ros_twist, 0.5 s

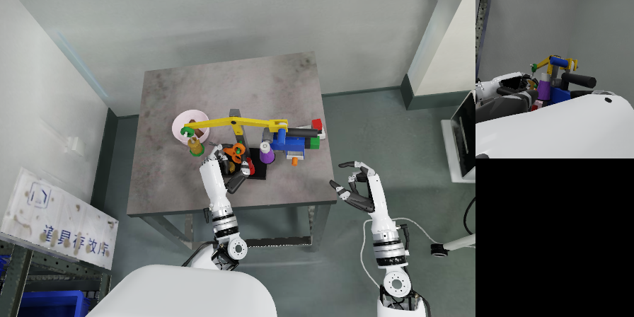R 458 -214 176, 37 85 37, 86 -47 21, 35, tips -39 122 190, -44 175 208, -50 121 152, -70 125 143, -91 130 136. L 535 31 135, 85 -52 8, 41 75 52, 31, tips 21 95 202, 22 162 214, 33 118 159, 55 122 155, 77 127 151. Camera 123 -129 908, 44 18 -88, 9 -98 -15

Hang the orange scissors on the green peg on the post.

right_twist: {linear: {x: 0.000, y: 0.000, z: 0.000}, angular: {x: 0.00, y: 0.00, z: 0.00}}
right_gripper: {position: 0.038}
right_thumb: {thumb_x: 0.000, thumb_y: 0.000, thumb_z: 0.000}
right_index: {index_x: 0.000, index_y: 0.000, index_z: 0.000}
right_middle: {middle_x: 0.000, middle_y: 0.000, middle_z: 0.000}
right_ring: {ring_x: 0.000, ring_y: 0.000, ring_z: 0.000}
right_little: {little_x: 0.000, little_y: 0.000, little_z: 0.000}
left_twist: {linear: {x: 0.009, y: 0.000, z: -0.003}, angular: {x: -0.13, y: 0.06, z: -0.02}}
left_gripper: {position: 0.000}
left_thumb: {thumb_x: 0.000, thumb_y: 0.000, thumb_z: 0.000}
left_index: {index_x: 0.000, index_y: 0.000, index_z: 0.000}
left_middle: {middle_x: 0.000, middle_y: 0.000, middle_z: 0.000}
left_ring: {ring_x: 0.000, ring_y: 0.000, ring_z: 0.000}
left_little: {little_x: 0.000, little_y: 0.000, little_z: 0.000}
